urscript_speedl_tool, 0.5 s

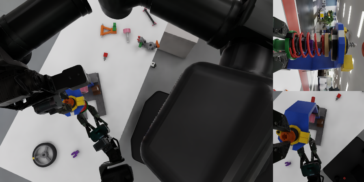R -238 579 65, 0 100 1, 38 1 -92, 22. L -246 768 62, -61 2 80, 80 0 61, 26. Camera 958, 0 98 18, 100 0 0

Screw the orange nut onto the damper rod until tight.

speedl(in_tool([-0.015, -0.010, 0.014, -0.02, 0.00, -0.01]), a=5) # right
rq_move(255) # right
speedl(in_tool([0.000, -0.001, 0.001, 0.00, 0.00, 0.00]), a=5) # left
rq_move(255) # left
